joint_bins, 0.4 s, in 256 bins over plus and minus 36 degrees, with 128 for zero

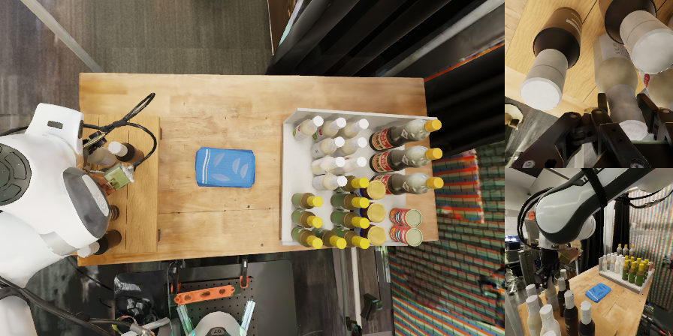R joints 22 3 6 -118 2 137 -6, 554 295 240, 22 13 -97, -53 85 0, 30. Camera 452 7 912, 8 -14 -99, -2 -99 14

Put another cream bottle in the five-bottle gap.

124 140 120 156 126 113 134 0
